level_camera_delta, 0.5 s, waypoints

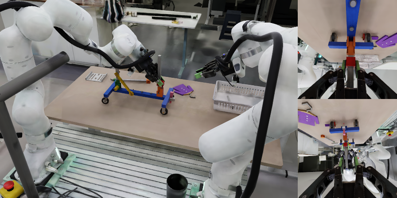R 236 595 1109, -79 57 24, -29 1 -96, 29. L 62 682 1183, 61 77 -19, 30 -1 95, 23. Camera 829, 0 55 83, 100 0 0

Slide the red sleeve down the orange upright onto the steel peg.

R500500500500500500499 L500514500500499499478
